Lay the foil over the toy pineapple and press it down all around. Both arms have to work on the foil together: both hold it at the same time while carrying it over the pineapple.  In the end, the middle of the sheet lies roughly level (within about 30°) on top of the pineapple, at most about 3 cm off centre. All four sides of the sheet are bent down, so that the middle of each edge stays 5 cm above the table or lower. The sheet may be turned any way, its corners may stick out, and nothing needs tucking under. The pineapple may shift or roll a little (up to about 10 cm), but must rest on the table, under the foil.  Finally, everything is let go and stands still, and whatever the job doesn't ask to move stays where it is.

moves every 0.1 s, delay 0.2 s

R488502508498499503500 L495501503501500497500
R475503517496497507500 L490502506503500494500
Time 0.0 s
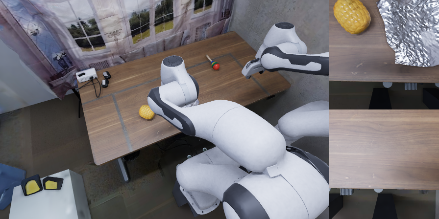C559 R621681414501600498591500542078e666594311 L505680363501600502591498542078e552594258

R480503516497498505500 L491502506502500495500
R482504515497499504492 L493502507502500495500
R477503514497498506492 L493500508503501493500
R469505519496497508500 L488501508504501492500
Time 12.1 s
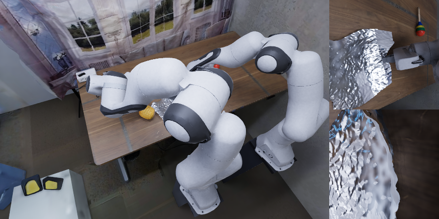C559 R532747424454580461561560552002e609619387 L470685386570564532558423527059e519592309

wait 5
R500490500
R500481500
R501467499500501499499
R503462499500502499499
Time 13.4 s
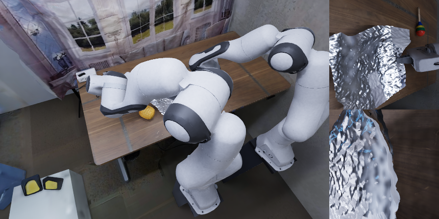C559 R533728424452580464563560549002e616608379 L470685386570564532558423527059e519592309

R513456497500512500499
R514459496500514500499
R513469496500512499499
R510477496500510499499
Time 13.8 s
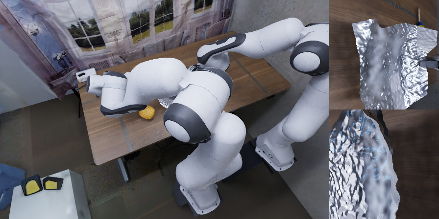C559 R537710423447580472571560537002e625597368 L470685386570564532558423527059e519592309

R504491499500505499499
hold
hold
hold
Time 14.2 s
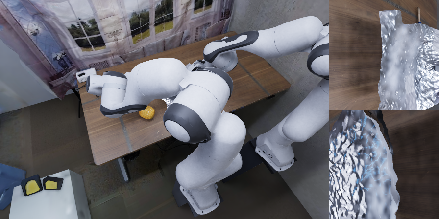C559 R541701422445580479575559529002e631593361 L470685386570564532558423527059e519592309

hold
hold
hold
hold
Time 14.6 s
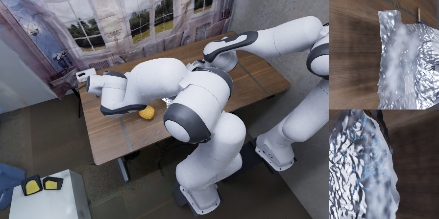C559 R541702422445580478575559529002e631593361 L470685386570564532558423527059e519592309

hold
L500508504502500496500
L500516507505500492500
L503525512506501488500
L508525515507501486500
L515522518507500485500
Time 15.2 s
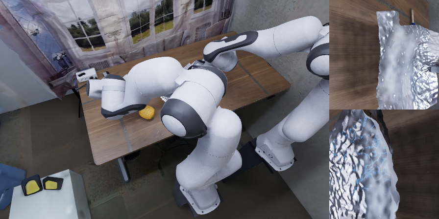C559 R541702422445580478575559529002e631593361 L471689388575557535552418523059e516595314

L518522517507500486500
L522521516507500487496
L522519515506500487500
L514512509504500492500
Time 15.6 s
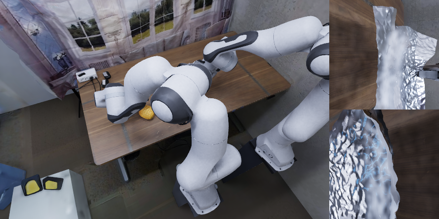C559 R541702422445580478575559529002e631593361 L478699394585536539533407514059e510602326

L512509507504500493500
L514505508504500493500
L517509507503500493500
L510508505501500497500
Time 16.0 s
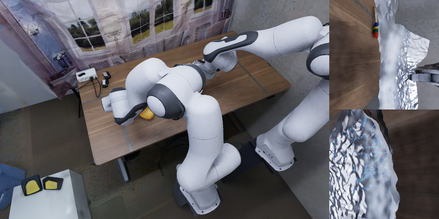C559 R541702422445580478575559529002e631593361 L485705398589521541520402507053e507607332

L507501504
L507499503501500499500
L510502504
L509503503
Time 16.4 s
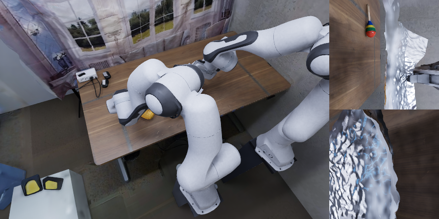C559 R541702422445580478575559529002e631593361 L489707401590516541515401505053e506610334

L506502503
L506500503
L507500503
L507500503
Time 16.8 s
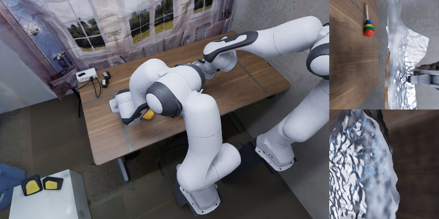C559 R541702422445580478575559529002e631593361 L492708402590515541514401504053e507610335

L504500501
L502500500
L501500500500500500460
L501499500500500500460
